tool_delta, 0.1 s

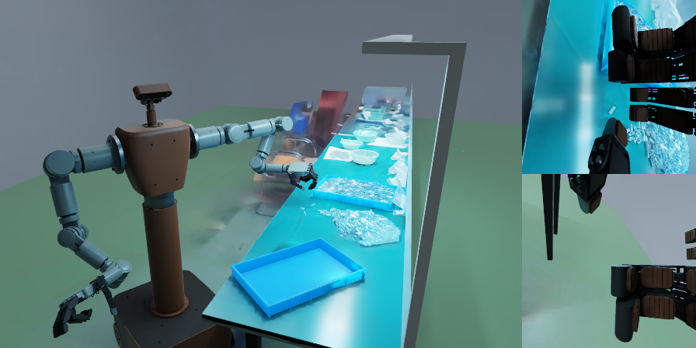R -533 878 1023, 60 70 -39, 63 -11 77, 145, tips -79 -43 124, -125 -204 92, -101 -217 86, -14 -82 62, 5 -92 53. L 244 773 1897, 15 99 1, 98 -15 9, 21, tips -72 82 101, -70 110 106, -48 123 106, -12 83 61, 8 92 53. Base. Camera 863, 0 34 94, 100 0 0

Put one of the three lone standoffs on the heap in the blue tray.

R500500500500500500499t500500500i500500500m500500500 L500500500500500500501t500500500m500500500r500500500l500500499 B509496493
